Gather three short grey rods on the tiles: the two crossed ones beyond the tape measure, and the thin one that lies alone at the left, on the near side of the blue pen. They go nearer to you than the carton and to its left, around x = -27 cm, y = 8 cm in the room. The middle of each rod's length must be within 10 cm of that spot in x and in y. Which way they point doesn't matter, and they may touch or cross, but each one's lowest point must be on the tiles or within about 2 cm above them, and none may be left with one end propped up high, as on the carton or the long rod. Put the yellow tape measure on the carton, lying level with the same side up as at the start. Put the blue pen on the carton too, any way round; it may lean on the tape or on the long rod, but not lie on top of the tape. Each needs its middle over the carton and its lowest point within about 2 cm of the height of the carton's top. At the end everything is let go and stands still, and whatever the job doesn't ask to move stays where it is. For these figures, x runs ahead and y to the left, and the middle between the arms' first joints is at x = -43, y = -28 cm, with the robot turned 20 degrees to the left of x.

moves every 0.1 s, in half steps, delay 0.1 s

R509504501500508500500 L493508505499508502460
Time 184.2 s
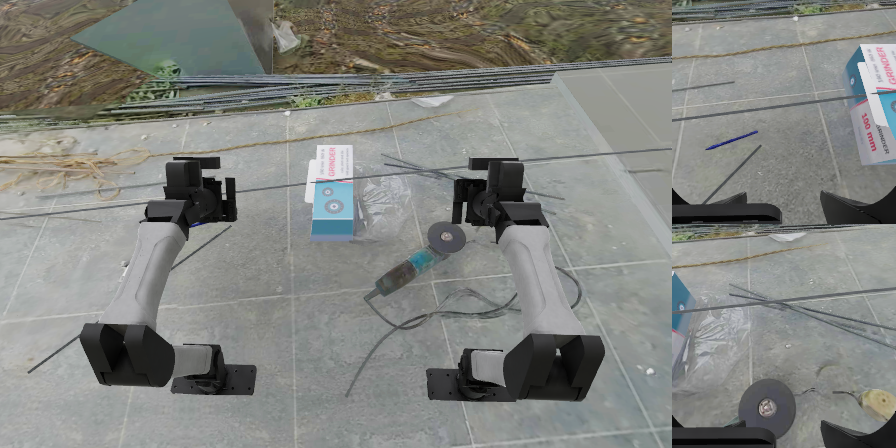C554 R577679387500569573600499501074 L421679393505565576600500494074

R518508501499516502500 L485516510497516505460
R535518504497532501500 L469532521495532509469
R553528505496548502500 L457552531492546514491
R573540505494566503500 L449572540487560518508
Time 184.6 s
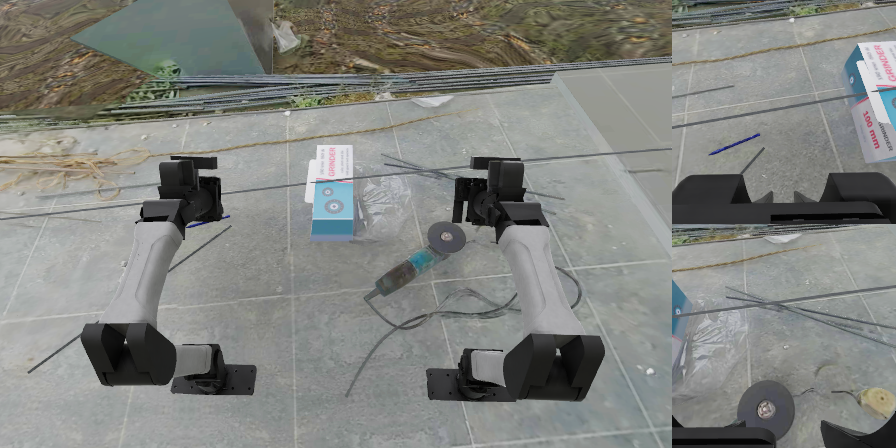C554 R579679387506568573600499493074 L416681395509565575599503486031

R587554506491578504500 L449582544488572521500
R591566506488584505500 L450578547491580523500
R592568505488586505500 L449574544496582523500
R593564503490586506500 L451572541499582522500
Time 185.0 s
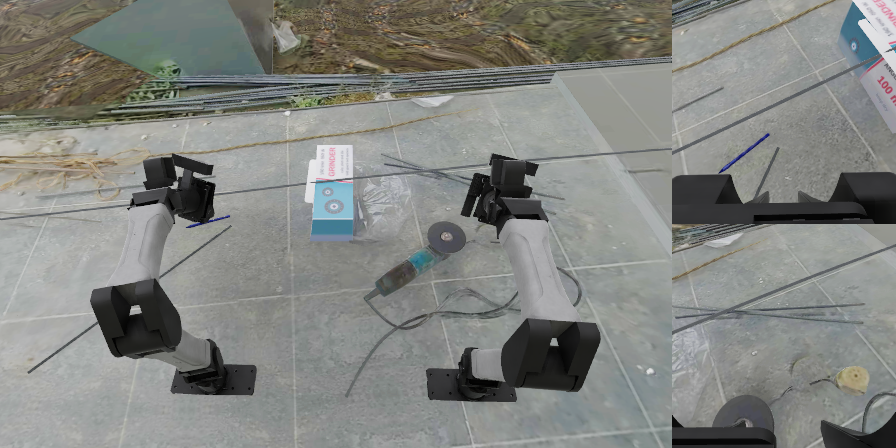C554 R590684387529570565591501459074 L406692403523571566589512456029

R594558501493588505500 L453576533497582521500
R592550500494588503500 L453582526495580520500
R590548496494588503500 L455586522493580519500
R587552490491586504500 L458586517494574518500
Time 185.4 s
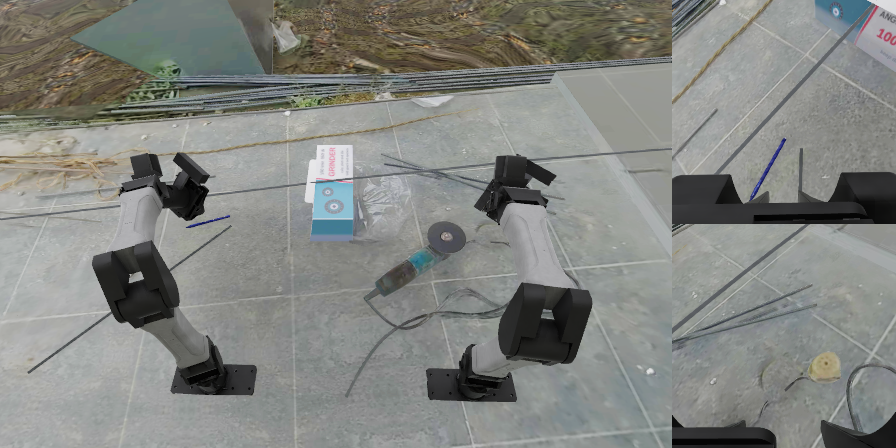C554 R600690389547572551571503430074 L397699410534573559570522432029

R585558480489586507500 L461586512495570516500
R584562475486586508500 L470582508494560510500
R579562472486586508500 L474580506493552508500
R577566471486586508500 L484576504494540503500
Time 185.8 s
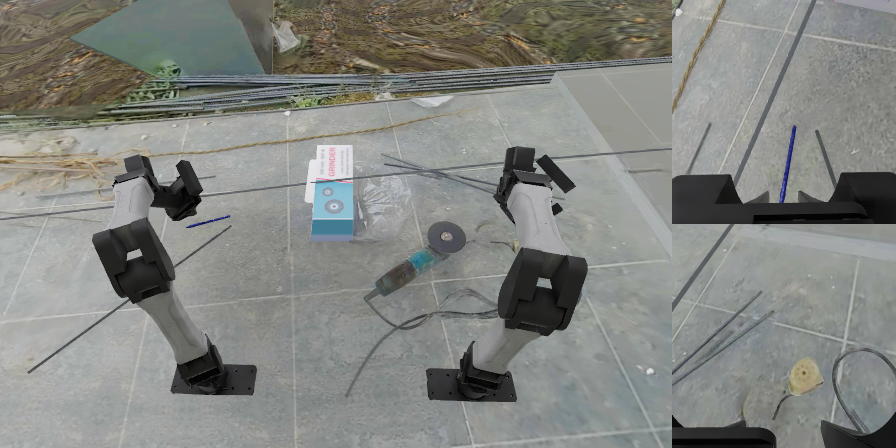C554 R611695391561574530538506408074 L388709416542577549543530415029

R574568469486584508500 L491572499493530500500
R569578468486578508500 L498564496490522497500
R562586469484570507500 L500558496490514494500
R540584470485550505500 L500552493490510494500
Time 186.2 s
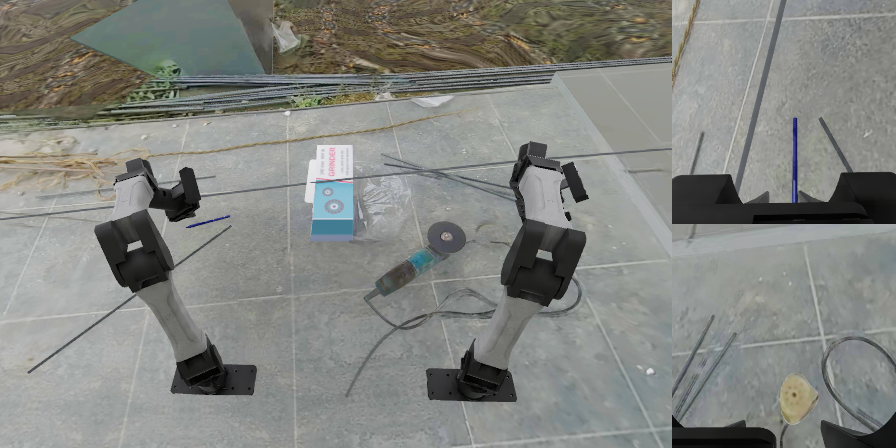C554 R623704393564577503496508400074 L385716420546578543529533410029

R523578472485534503500 L502550489488506493500
R510554471485520503500 L503544488488504493500
R506538473486512501500 L502538485489502491500
R504530472486508501500 L504536481489502491500
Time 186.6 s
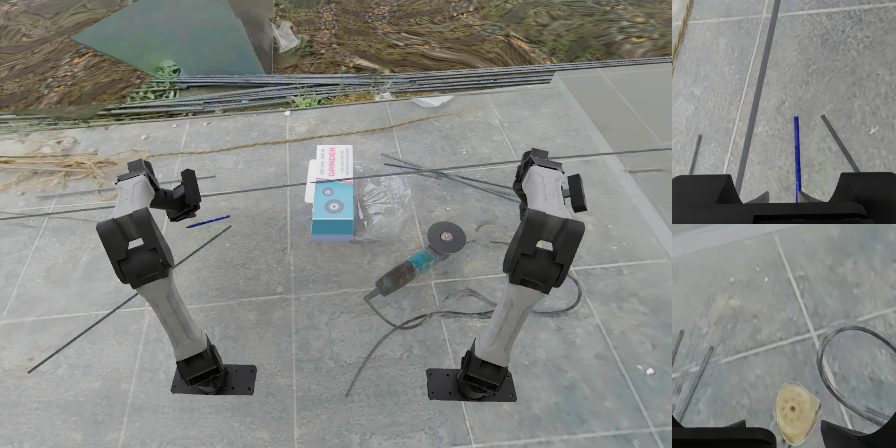C554 R624710393563578496484507402074 L385717421546578542527533410029

R504526472486508501500 L504536481489502491500
R504526472486506501500 L504536481489500491500
R504526472486506501500 L504536481488500493500
R503526474486506501500 L504534481488500493500
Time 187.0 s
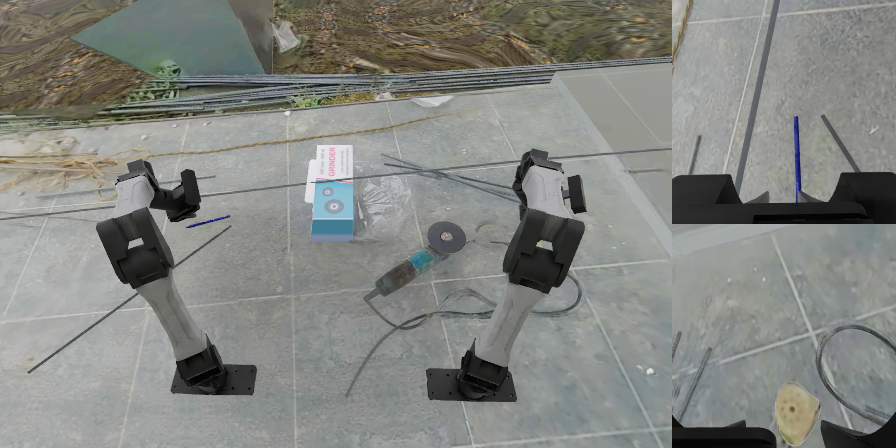C554 R625711393563578494483506402074 L385719420547578542527532409029

R502522480487504502500 L506526482490500494500
R499514486492502502500 L507514488493500496500
R499504495 L504504493
L505502496
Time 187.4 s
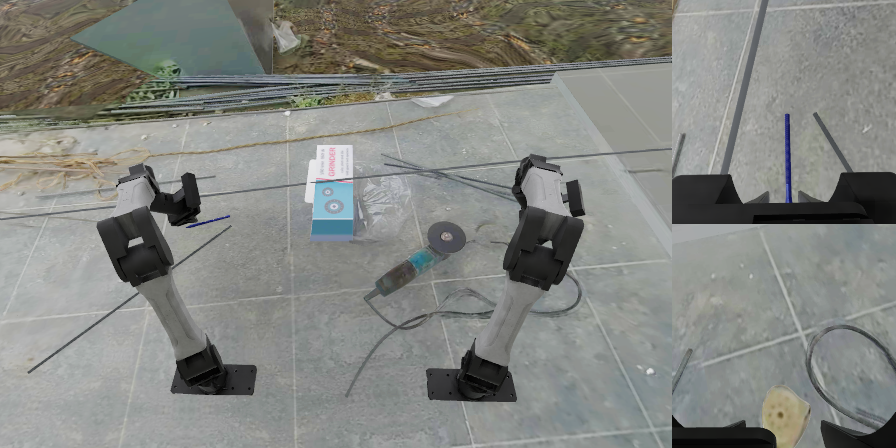C554 R625714390562578488481500402074 L385722419549578539528528408029

R501496503 L502502497
R501496503
R501496503
R501496503
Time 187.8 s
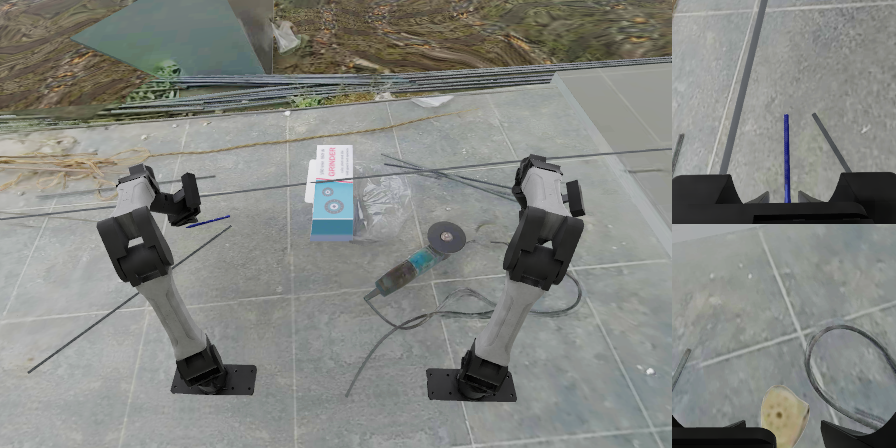C554 R625714390562578488481500402074 L385722419549578538528528408029

R501496503
R501496503
R501496503
R499496502
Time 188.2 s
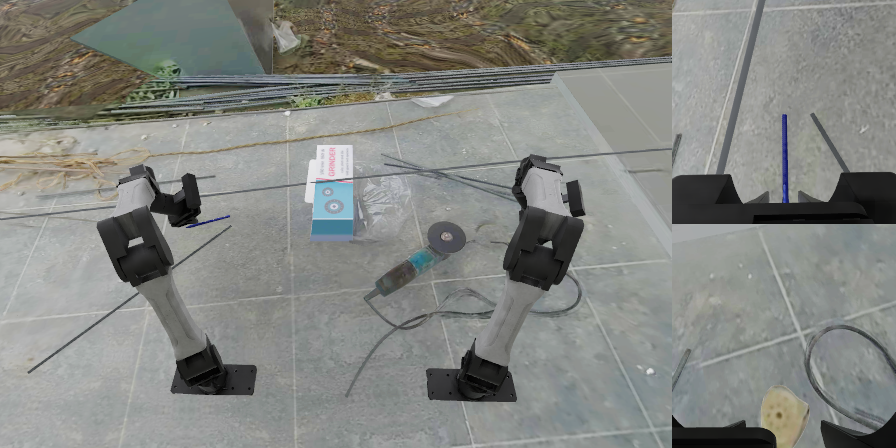C554 R625714390562578488481500402074 L385722418549578538528527408029

R499496502 L499496502
R507504500 L507502504
R515512497 L514508508
R515530497 L521516512
R512548500 L520518521
R503556502 L518520529507500504500
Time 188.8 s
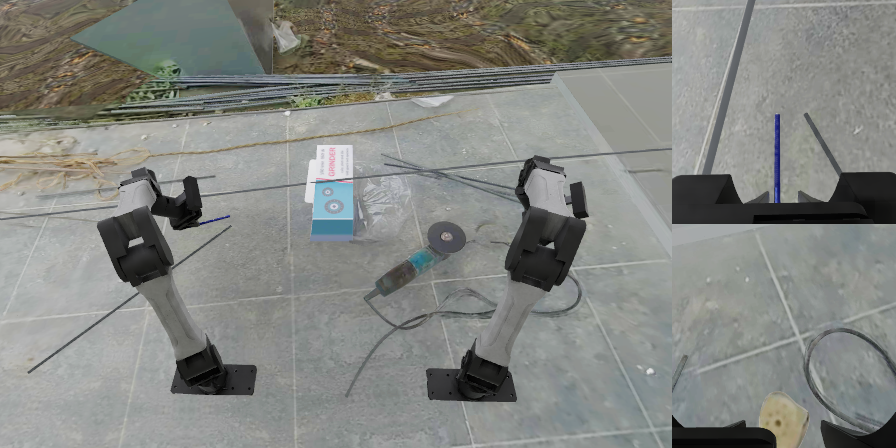C554 R627716388561578487479500402074 L387725416550579536528524407029

R500554507 L516522532507500504500
R502548513 L507524532507498504500
R502546513 L499526530505498503500
R499546509 L498530527
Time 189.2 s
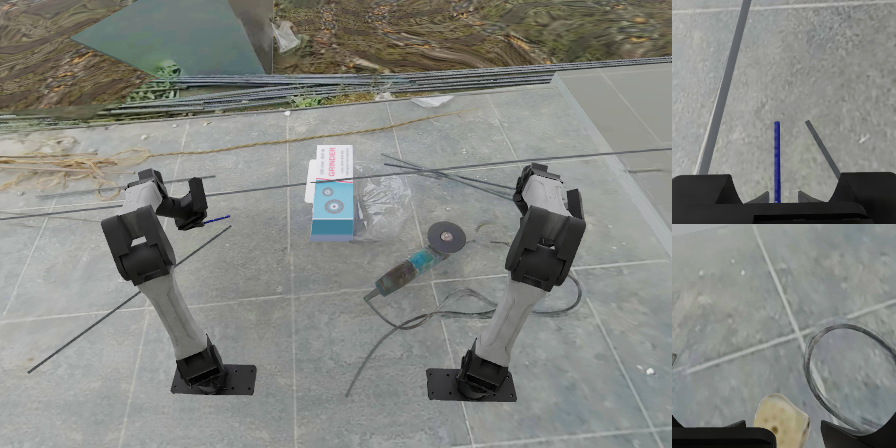C554 R627720389562578488479502402074 L389727419550578537528527408029

R499546506 L500532523
R498546503 L499526522
R498544503 L500522521
R497542501 L500520521
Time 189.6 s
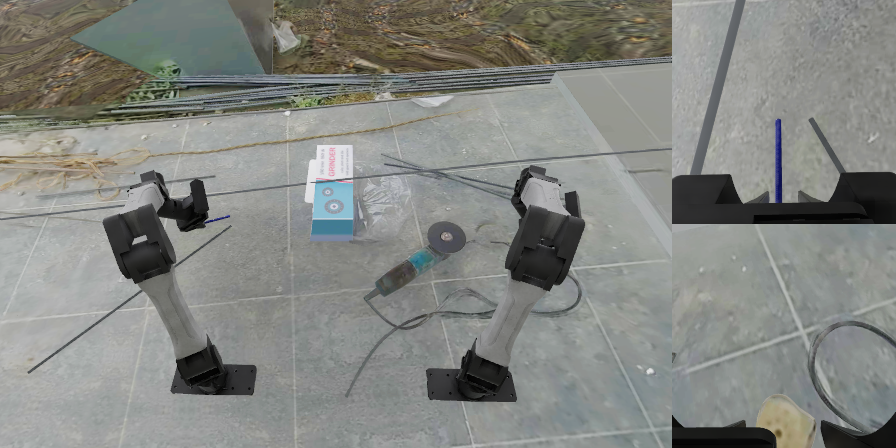C554 R628723389562577489479502402074 L388730420550578537528526408029

R497540501 L501520519
R497538501 L501520519
R497538501 L502518517
R496536500 L502516517
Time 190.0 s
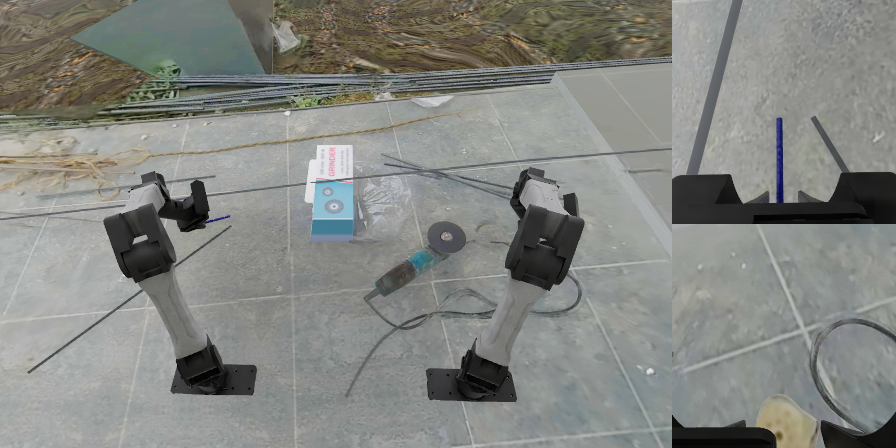C554 R628725390562577489479503402074 L388732420550578537528526408029

R496534500 L502514517
R497532498 L503512515
R497530498 L503512515
R497530498 L503512515
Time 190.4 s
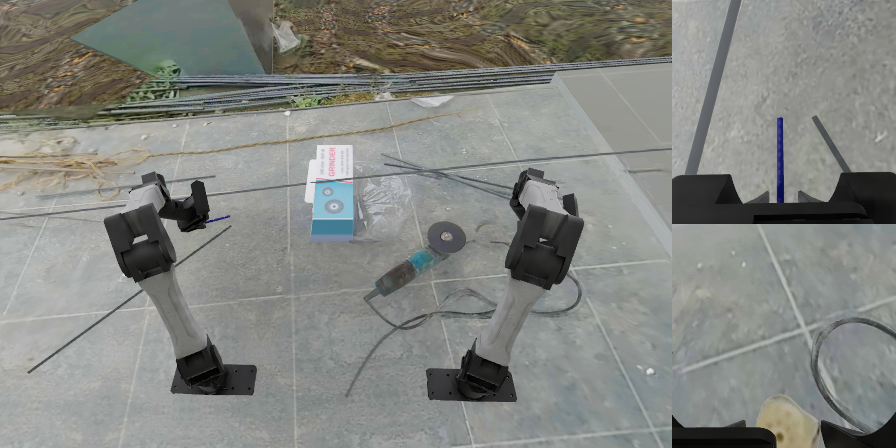C554 R628725390562577489479503402074 L388732420550578538528527408029

R495530497 L504510514
R495526497 L504508514
R497514501 L503508511
R498504503 L503508511
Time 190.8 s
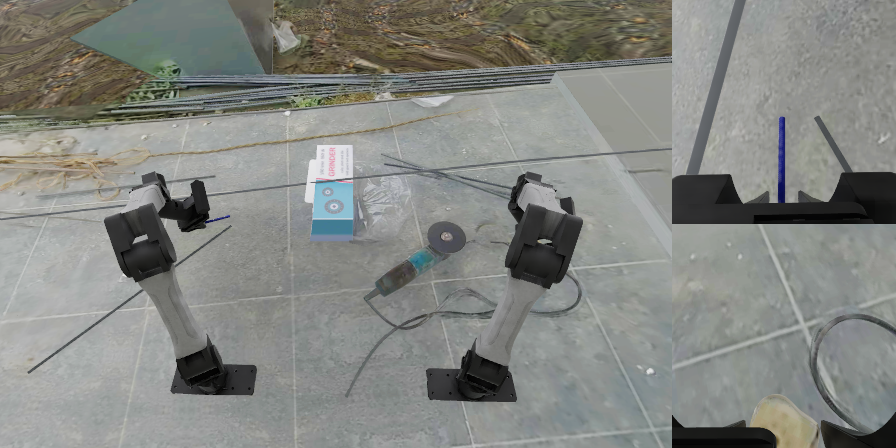C554 R627729389562578488480500402074 L388732421549578538530526408029

R499498506 L503508511
R498498503 L503508511
L503508511
L503508511
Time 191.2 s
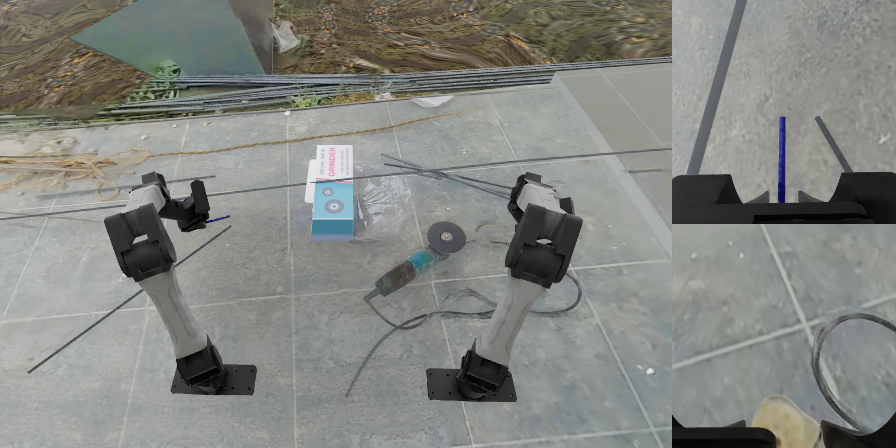C554 R628729389562578488481501402074 L388732421549578538530526408029

L503508511
L503508511
L503508511
L503508511
L503508511
R497498501500500500470 L504508514502502504471
R497498498500500500470 L503506515502502504471
R498498499500500500482 L501504514502502504485
R499498497500500500485 L497504510503502502494
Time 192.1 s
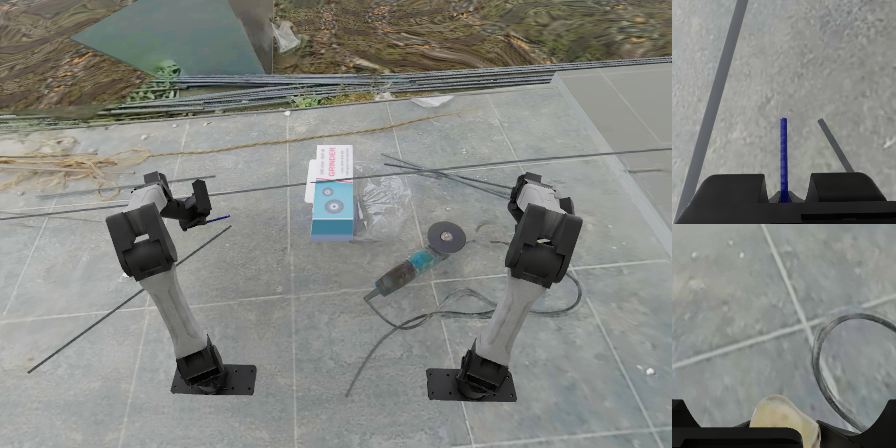C554 R628729389562578489481501402060 L388733422549578539530526408006

R500498496500500500485 L497504510503502502494
R499498497500500500485 L497504510502502504494
R498492496 L499494506
R497484498 L500482504
R491466499500494500490 L507472500502500501494
R486450501500490500490 L513460494502498501494
R479438504500486500490 L527448490501494503494
R473426507501482498490 L540436484500490500494
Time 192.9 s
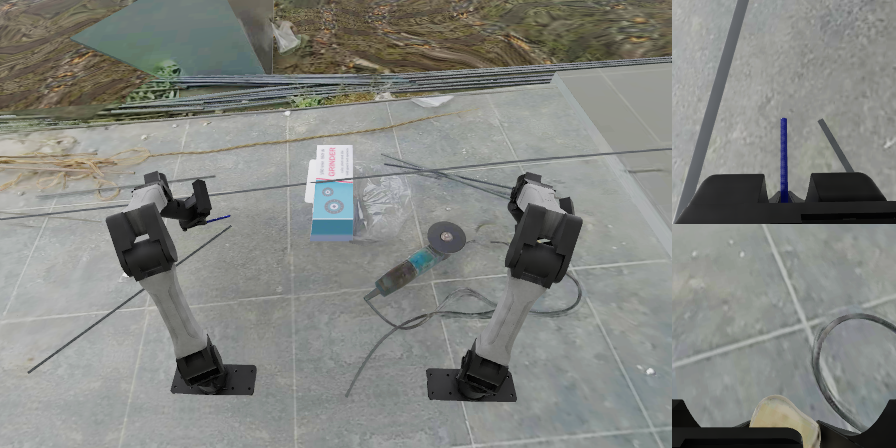C554 R627729389562578489482500402060 L389733422549578539530526408006

R478428510504486498490 L541430477500488500494
R488436509506490497490 L532426477500486500494
R497446505505494496490 L505430484503486502494
R501454505505496496490 L490438490507488504494
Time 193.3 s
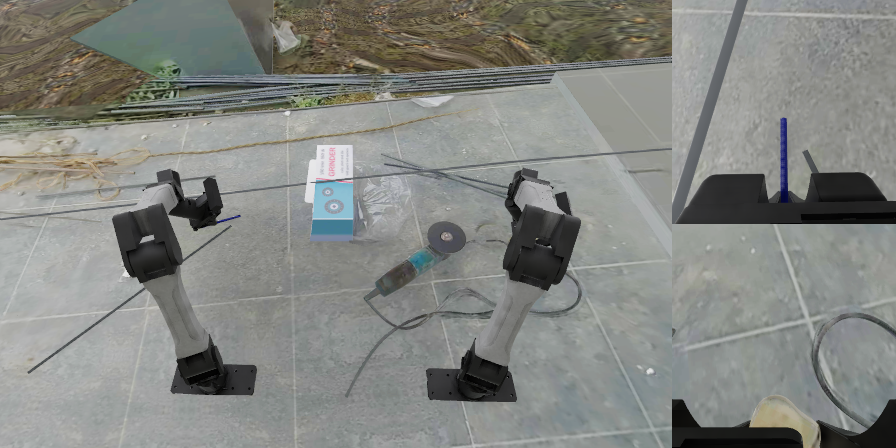C554 R624725389561579491488499401060 L398730420549579537533523408006

R501454505505498496490 L483446490506490506494
R501454505506498494490 L484452488504492505494
R502456508507498495490 L483450490504494505494
R505462512507498495490 L484448491507494504494
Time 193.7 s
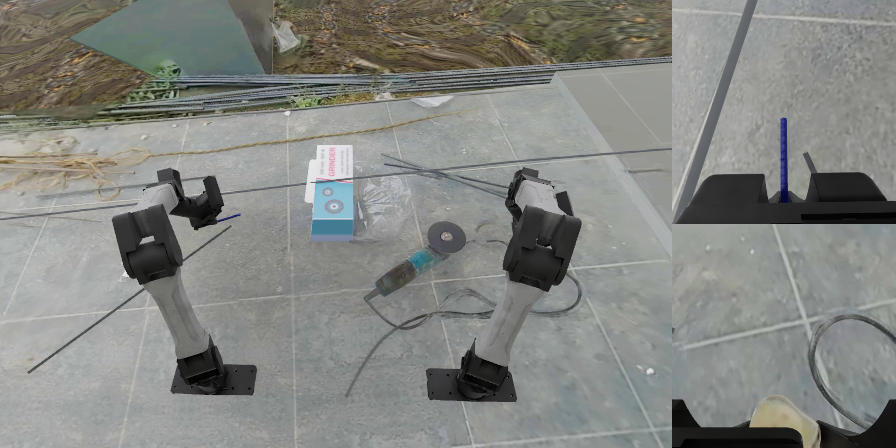C554 R624723389561579491488498401060 L398730420548579538535523409006

R505476512505500496490 L487452490505494503494
R503492506 L494462490
R501506498 L494482490
R501510494 L495502488
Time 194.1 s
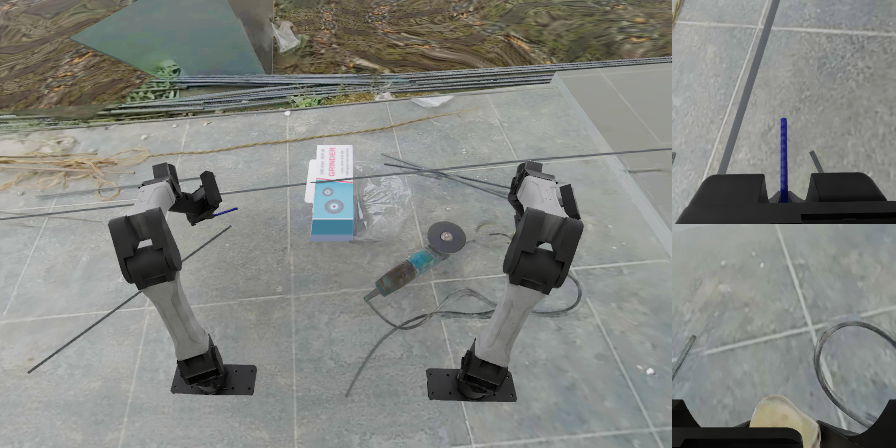C554 R624718391562578495489502401060 L397722421546578543535529411006

R503508495 L496512486494500499494
R502508497 L496510491
R502508497 L499508495
R502508497 L499508497
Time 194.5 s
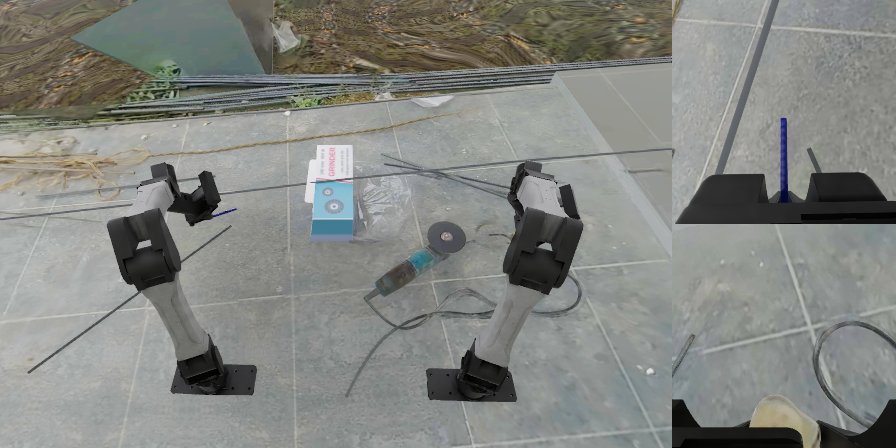C554 R624718390562578495489502401060 L397722419546578542536526411006

R502508497 L500506500
R502508497 L502506501
R501508498 L502506501
R501508498 L502506501
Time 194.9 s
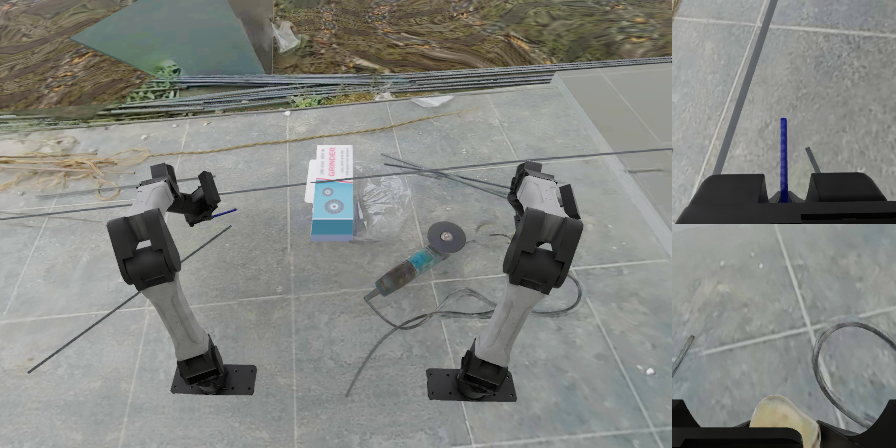C554 R624718390563578494489502401060 L397722419546578541536526410006

R501508498 L502506501
R501508498 L500506500
R500508500 L500506500
R499508497 L502506501
R498508499 L502506501
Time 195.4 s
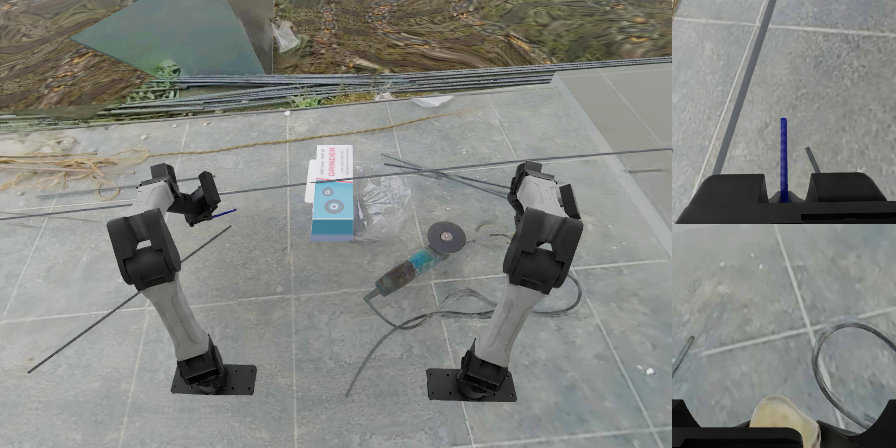C554 R624718390563578494489502401060 L397723419546579541536526410006

R499508497 L501504503
R501506498 L501504503
R500504500 L501504503
L501504503
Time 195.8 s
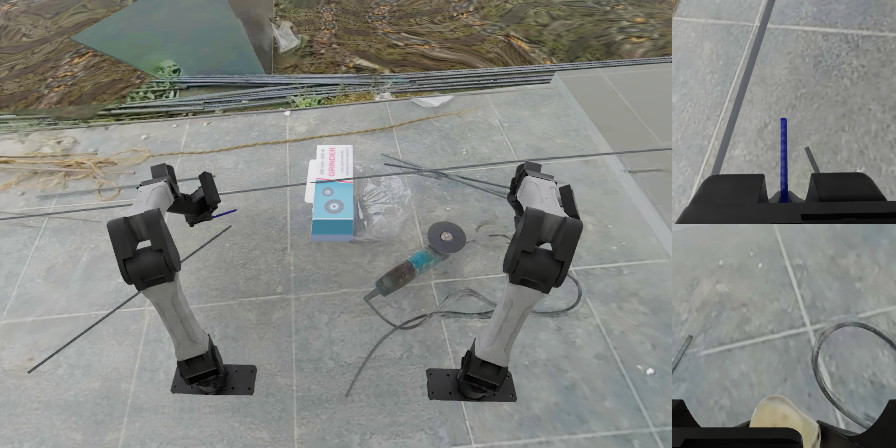C554 R624719390563578494489501401060 L397723419546579541536526410006

hold
hold
hold
hold
